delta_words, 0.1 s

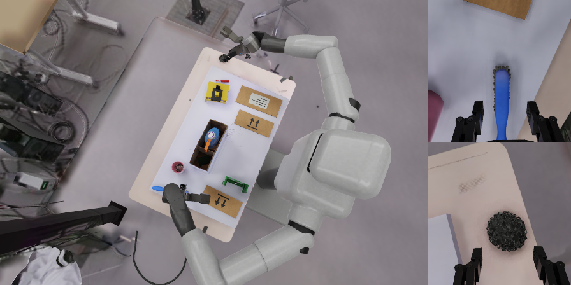R 80 1186 736, -39 87 32, 63 0 78, 56. L -149 1155 -39, 1 100 1, -16 1 -99, 48. Camera 1240, 0 98 19, 100 0 0

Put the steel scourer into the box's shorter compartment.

R left 6 down 17 away 5 tipaway 0 open 12 L right 0 tipaway 0 open 1
